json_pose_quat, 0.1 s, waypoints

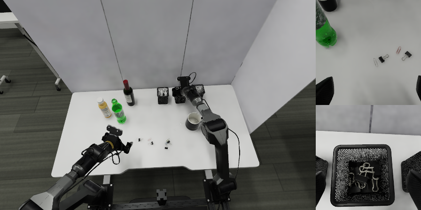R 578 -176 117, 61 5 -79, 7 -100 -1, 99. L 233 180 181, 54 -28 -79, -46 -89 0, 99. Camera -95 -14 1040, 53 0 -85, -3 -100 -2
{"right": {"position": [0.578, -0.176, 0.117], "rotation": [0.016, -0.946, -0.029, -0.323], "gripper": 0.099}, "left": {"position": [0.233, 0.180, 0.181], "rotation": [0.076, 0.920, -0.225, 0.313], "gripper": 0.099}}

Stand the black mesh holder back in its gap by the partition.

{"right": {"position": [0.536, -0.177, 0.183], "rotation": [0.008, -0.947, -0.031, -0.320]}, "left": {"rotation": [0.074, 0.920, -0.230, 0.309]}}
